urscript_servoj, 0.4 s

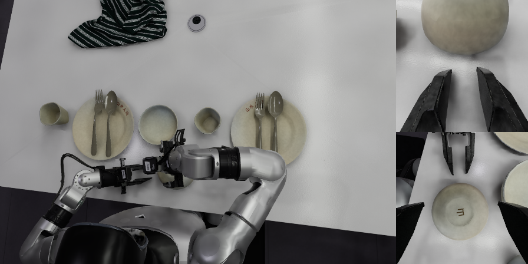R joints -61 -40 53 -39 63 74 21, 169 23 100, -9 54 -84, 99 16 0, 78. L joints 18 57 -21 -19 -17 0 -50, 151 100 9, 15 -80 -58, -98 -20 1, 24. Camera 145 -202 850, 15 18 -97, 4 -98 -18
servoj([-1.0715, -0.7049, 0.9229, -0.6746, 1.1068, 1.2862, 0.3717]) # right
rq_move(0) # right
servoj([0.3221, 1.0028, -0.3751, -0.3266, -0.2901, -0.0083, -0.8667]) # left
rq_move(175) # left

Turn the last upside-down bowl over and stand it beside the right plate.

servoj([-1.0301, -1.0191, 1.2157, -0.6868, 0.7375, 0.9971, 0.6378]) # right
servoj([0.3030, 0.9838, -0.3897, -0.3352, -0.2827, 0.0111, -0.8681]) # left
rq_move(176) # left
